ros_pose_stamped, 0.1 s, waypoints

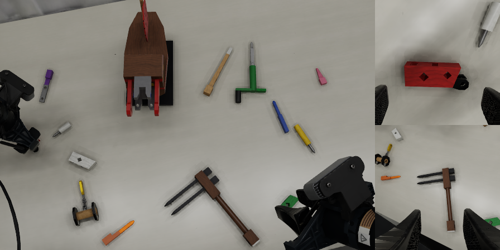R 148 -155 273, 41 45 -79, 44 -86 -26, 40. L 404 344 56, 2 0 -100, -67 -74 -1, 90. Camera 76 18 904, 33 -4 -94, -13 -99 0
right_pose: {position: {x: 0.1483, y: -0.1548, z: 0.2728}, orientation: {x: -0.928, y: -0.186, z: -0.261, w: 0.191}}
right_gripper: {position: 0.0400}
left_pose: {position: {x: 0.4038, y: 0.3442, z: 0.0559}, orientation: {x: -0.934, y: 0.358, z: -0.009, w: 0.002}}
left_gripper: {position: 0.0900}

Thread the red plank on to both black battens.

right_pose: {position: {x: 0.1480, y: -0.1546, z: 0.2734}, orientation: {x: -0.927, y: -0.191, z: -0.262, w: 0.187}}
right_gripper: {position: 0.0405}
left_pose: {position: {x: 0.4002, y: 0.3467, z: 0.0559}, orientation: {x: -0.935, y: 0.354, z: -0.005, w: 0.002}}
left_gripper: {position: 0.0907}
